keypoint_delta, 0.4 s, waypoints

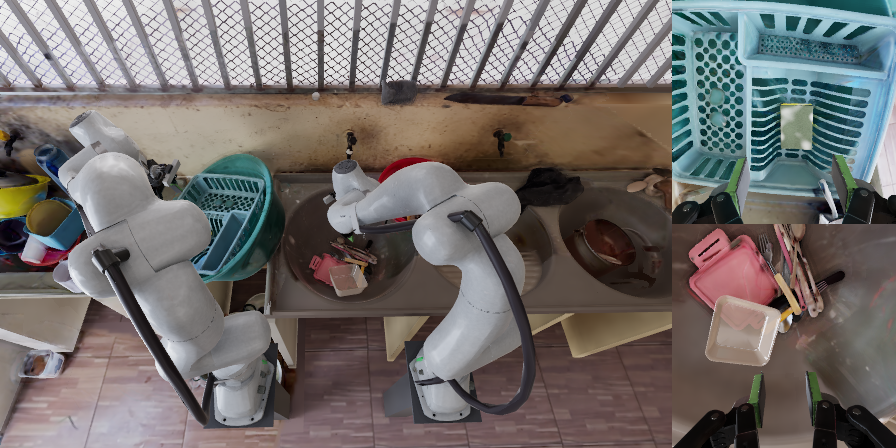R 89 1145 639, 14 99 -9, 77 -5 64, 40. L -493 955 645, 34 94 -6, -15 -1 -99, 76. Camera 1217, 1 86 51, 100 -2 0

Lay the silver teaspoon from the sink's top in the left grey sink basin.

R498500505503499502496500496 L500500500500500504499500495
